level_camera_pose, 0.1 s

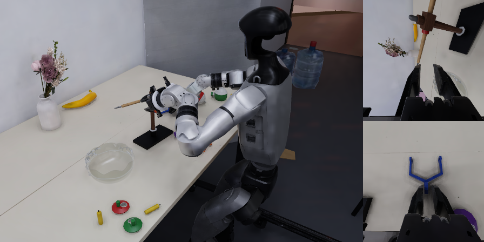R -44 704 1230, -56 76 34, 53 1 85, 15. L -122 519 946, -62 50 60, 45 86 -24, 25. Camera 718, 0 52 85, 100 0 0
R489676558444576534553501585015 L469630487438550560545586476025

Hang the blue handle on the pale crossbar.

R489676557444576534552500585000 L469630487437550560545586476026
